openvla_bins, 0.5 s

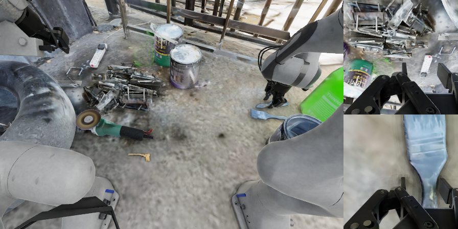R 507 -61 875, 1 57 82, 11 81 -57, 53. L -352 -202 514, -1 12 99, -100 -6 -1, 50. Camera 701, -1 -57 -82

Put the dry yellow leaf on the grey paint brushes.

108 105 98 129 129 130 181 128 128 128 128 128 128 146
